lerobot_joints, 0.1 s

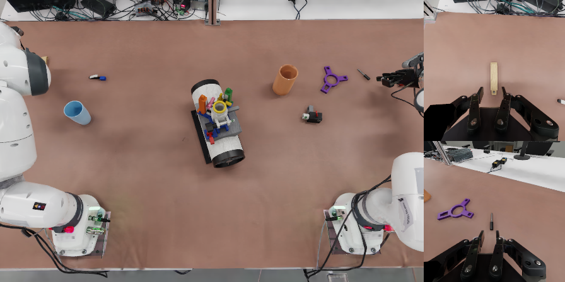R joints -101 70 64 -122 -58 160 -37, 580 -760 68, 56 33 -76, 51 -86 0, 31. L joints -11 47 42 -98 -62 142 59, 658 839 79, 33 4 -94, 10 -99 0, 47. Camera -87 14 1038, 35 0 -94, -1 -100 0
{"right_j1.pos": -101.0, "right_j2.pos": 69.9, "right_j3.pos": 63.6, "right_j4.pos": -122.4, "right_j5.pos": -58.0, "right_j6.pos": 159.6, "right_j7.pos": -36.9, "right_grip.pos": 36, "left_j1.pos": -11.2, "left_j2.pos": 47.3, "left_j3.pos": 41.6, "left_j4.pos": -98.3, "left_j5.pos": -62.3, "left_j6.pos": 142.4, "left_j7.pos": 59.5, "left_grip.pos": 55}

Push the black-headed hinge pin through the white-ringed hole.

{"right_j1.pos": -97.6, "right_j2.pos": 71.1, "right_j3.pos": 61.5, "right_j4.pos": -120.2, "right_j5.pos": -58.9, "right_j6.pos": 161.2, "right_j7.pos": -35.9, "right_grip.pos": 36, "left_j1.pos": -9.7, "left_j2.pos": 50.1, "left_j3.pos": 39.9, "left_j4.pos": -96.1, "left_j5.pos": -63.8, "left_j6.pos": 143.0, "left_j7.pos": 60.4, "left_grip.pos": 55}
